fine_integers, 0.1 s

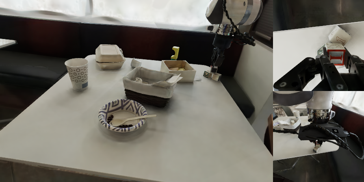R 368 -438 52, 0 0 -100, -33 94 0, 30. Camera 297 407 358, 44 -73 -52, -83 -55 5
36826,-43843,5150,-5275,30960,40,3000

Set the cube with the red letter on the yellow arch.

36757,-43724,7043,-5269,30964,40,21
